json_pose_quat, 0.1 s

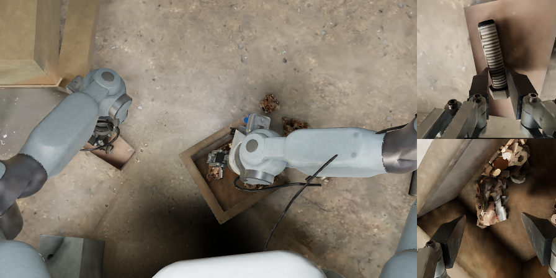R 336 -38 70, 9 25 -96, -31 -91 -26, 60. L 427 258 38, -16 19 -97, 69 -68 -25, 18. Camera 107 20 1450, 21 -2 -98, -10 -99 0
{"right": {"position": [0.336, -0.038, 0.070], "rotation": [0.131, -0.978, 0.163, -0.025], "gripper": 0.060}, "left": {"position": [0.427, 0.258, 0.038], "rotation": [0.120, -0.916, -0.380, 0.038], "gripper": 0.018}}

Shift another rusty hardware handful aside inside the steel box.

{"right": {"position": [0.337, -0.035, 0.062], "rotation": [0.131, -0.977, 0.166, -0.025], "gripper": 0.059}, "left": {"gripper": 0.000}}
